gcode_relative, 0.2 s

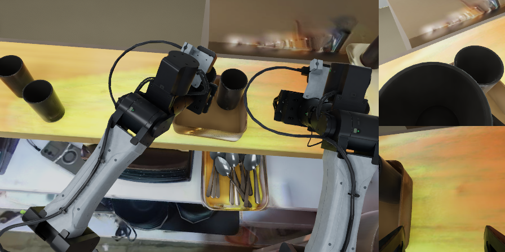R 368 -242 374, 66 11 -75, 0 -99 -15, 70. L 411 -27 380, 75 -39 -53, -46 -89 0, 69. Camera -3 5 942, 46 -2 -89, 5 -100 5

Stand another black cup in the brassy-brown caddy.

T1 G91 G1 X0.0 Y0.0 Z0.0 A0.0 B0.0 C0.0 S70.2
T2 G91 G1 X16.5 Y4.4 Z-19.4 A-0.2 B-0.2 C-0.1 S63.4
